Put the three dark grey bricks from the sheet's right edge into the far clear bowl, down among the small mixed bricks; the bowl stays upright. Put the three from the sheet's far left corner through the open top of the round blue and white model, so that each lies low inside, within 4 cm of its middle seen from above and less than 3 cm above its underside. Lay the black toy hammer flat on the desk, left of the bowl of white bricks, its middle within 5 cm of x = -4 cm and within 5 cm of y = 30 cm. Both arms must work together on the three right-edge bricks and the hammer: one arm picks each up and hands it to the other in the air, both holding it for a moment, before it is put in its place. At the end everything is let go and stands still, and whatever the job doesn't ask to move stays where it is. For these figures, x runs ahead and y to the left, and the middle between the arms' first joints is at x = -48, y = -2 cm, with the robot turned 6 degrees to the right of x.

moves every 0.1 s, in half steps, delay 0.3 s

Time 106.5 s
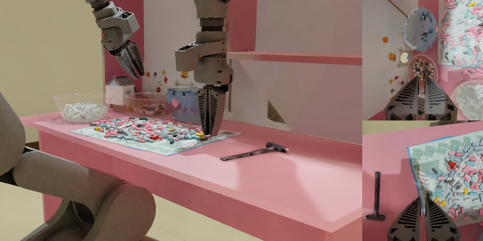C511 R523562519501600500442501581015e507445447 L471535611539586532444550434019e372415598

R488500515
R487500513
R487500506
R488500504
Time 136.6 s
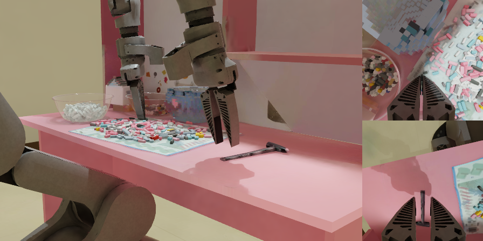C511 R528557480523597502449510586044e493439405 L474565589511599503486505401004e404426586

L498478499500500500507
L500484500
L499492502
L500496500
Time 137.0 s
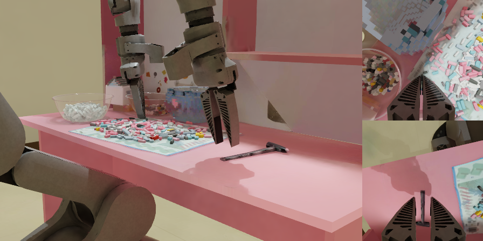C511 R529557480523597502449510586044e493439405 L474563589512599503486505401004e404425586

L500496500
L500496500
L500496500
hold
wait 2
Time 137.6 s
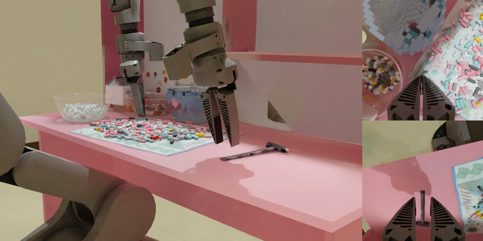C511 R529557480523597502449510586044e493439405 L474562589512599503486505401004e403424586

hold
L500490500
L500480500
L500460500499496497500
L500448500499494497500
L503434503499480496500
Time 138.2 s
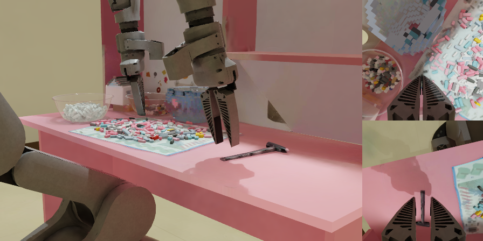C511 R529557480523597502449510586044e493439405 L474560589512599503486505401005e403423586

L506426502498470493500
L508422507498464489500
L512422508498462489500
L535440510499460489500
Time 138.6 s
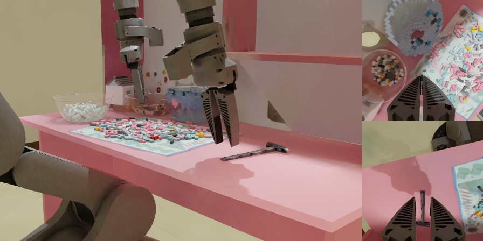C511 R529557480523597502449510586044e493439405 L475550588513599503496503400005e399418587

L556460511499462489500
L571480508499464489500e520508490
L576492507499464489500e529518489
L551504500498476493500
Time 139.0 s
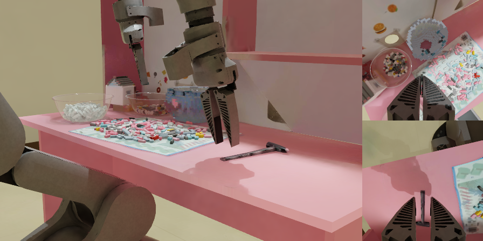C511 R529557480523597502449510586044e493439405 L479536588519598504523500403005e394412587

L551504500498476493500
L566500499496470492500
L553502499498476493500
L553510499499478496500
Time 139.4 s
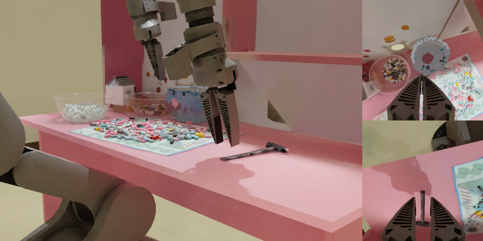C511 R529557480523597502449510586044e493439405 L491534589524597508543497410005e399413585

L564516499498472493500
L547516497499480496500
L532538500500492500500
L533558503
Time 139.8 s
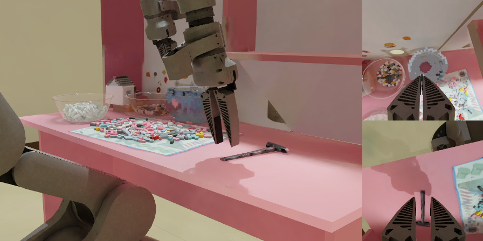C511 R529557480523597502449510586044e493439405 L503533589527596511558493419005e405416581

L526560498500500500500e530556487
L517566500e522558491
L511578504
L510574501
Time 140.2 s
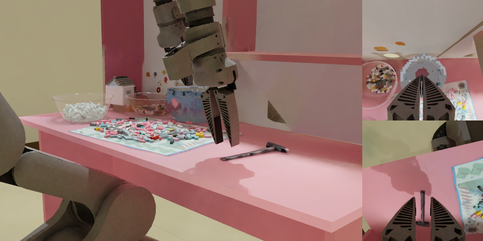C511 R529557480523597502449510586044e493439405 L512539590528595513563492423005e412423576

L511568499
L511570504
L506558500
L501540496
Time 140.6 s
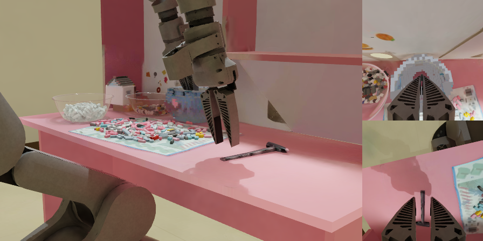C511 R529557480523597502449510586044e493439405 L515551591528595513564491423004e417433572

L499522497499500502514
L496514499499500502511
L496508499499500502507
L496508499e496506507
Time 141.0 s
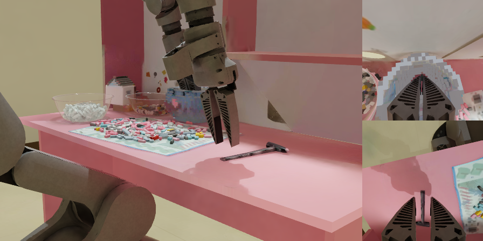C511 R529557480523597502449510586044e493439405 L517559592528595513564491423006e422440566

L496508499e494504511
L489514502
L491486501
L494460494
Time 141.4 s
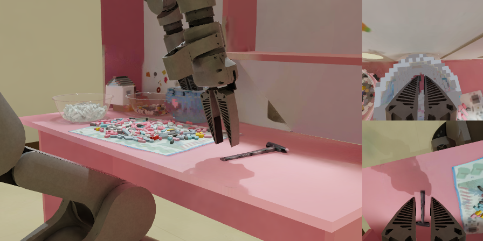C511 R529557480523597502449510586044e493439405 L518559591528595512564491423014e422441565

L485424499501502496500
L479398499
L478392503504514499500
L479398506506524502500e470436519
